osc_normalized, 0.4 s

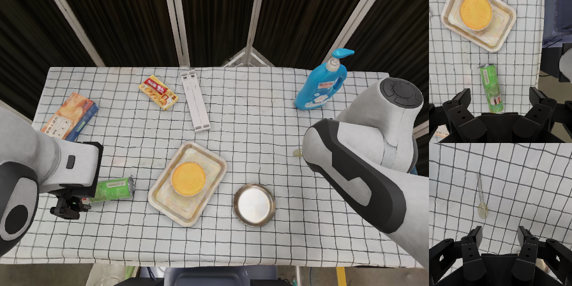R 466 -334 173, 1 0 -100, -98 -19 -1, 53. L 333 249 308, -1 -1 -100, -100 0 1, 85. Camera 229 -25 863, 35 0 -94, 2 -100 0

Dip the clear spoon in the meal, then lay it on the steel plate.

[0.263, -0.160, -0.474, -0.001, -0.004, 0.136, 0.30, 0.000, 0.000, 0.000, 0.000, 0.000, 0.000, -1.00]
